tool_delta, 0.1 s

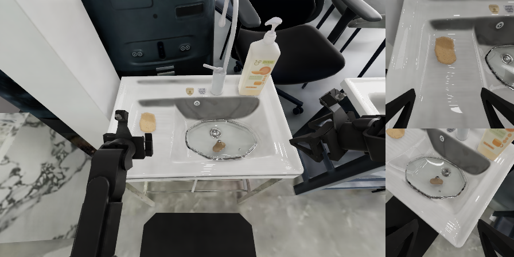R 287 389 214, -37 79 49, 79 -1 61, 79. L -185 492 256, 0 69 72, 100 0 0, 88. Base. Camera 568, 0 86 51, 100 0 0

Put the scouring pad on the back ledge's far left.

R500500500500500500501 L500500500500500500501 B510498501
